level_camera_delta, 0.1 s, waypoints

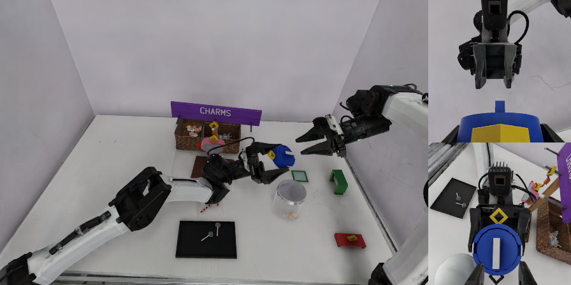R 250 438 478, -86 50 3, -16 -34 93, 30. L 201 490 487, 87 -49 -8, 11 35 -93, 68. Camera 691, 1 67 75, 100 -2 0

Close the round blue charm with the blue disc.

R502495500500499500499 L499501503500500500487
